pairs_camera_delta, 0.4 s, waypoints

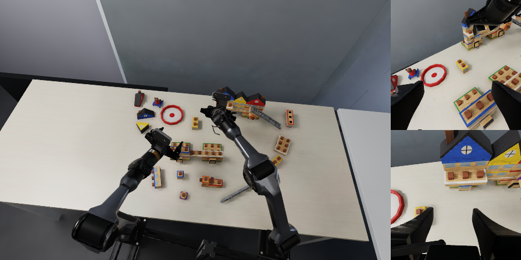R 107 -83 1099, 7 -17 98, 96 27 -2, 59. L -105 32 974, 42 -48 77, 81 58 -8, 97. Camera 1056, 3 -51 -86

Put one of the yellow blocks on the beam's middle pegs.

R: position x=-109 y=+52 z=+77 rotation rx=+3.3 ry=-0.5 rz=-11.6 grip=-1 | L: position x=-14 y=-32 z=-22 rotation rx=+11.3 ry=+9.4 rz=+22.6 grip=+1
